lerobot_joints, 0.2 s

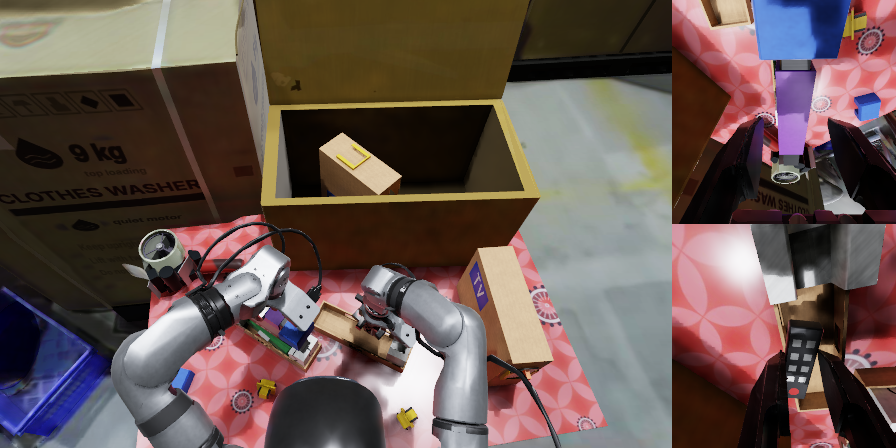R joints -114 -30 117 21 -70 -56 -12, 298 -74 67, 3 1 -100, -82 57 -2, 25. L joints -138 56 -121 -6 -29 18 -75, 292 128 196, 9 15 -98, -84 54 1, 49. Camera 3 0 899, 55 1 -83, 0 -100 0
{"right_j1.pos": -114.1, "right_j2.pos": -29.7, "right_j3.pos": 117.3, "right_j4.pos": 20.7, "right_j5.pos": -70.5, "right_j6.pos": -56.1, "right_j7.pos": -12.3, "right_grip.pos": 31, "left_j1.pos": -138.4, "left_j2.pos": 56.2, "left_j3.pos": -120.9, "left_j4.pos": -6.2, "left_j5.pos": -29.3, "left_j6.pos": 17.5, "left_j7.pos": -74.8, "left_grip.pos": 61}

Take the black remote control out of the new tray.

{"right_j1.pos": -112.1, "right_j2.pos": -32.4, "right_j3.pos": 119.2, "right_j4.pos": 26.7, "right_j5.pos": -73.5, "right_j6.pos": -54.6, "right_j7.pos": -16.0, "right_grip.pos": 0, "left_j1.pos": -138.4, "left_j2.pos": 56.2, "left_j3.pos": -120.9, "left_j4.pos": -6.2, "left_j5.pos": -29.3, "left_j6.pos": 17.5, "left_j7.pos": -74.8, "left_grip.pos": 61}
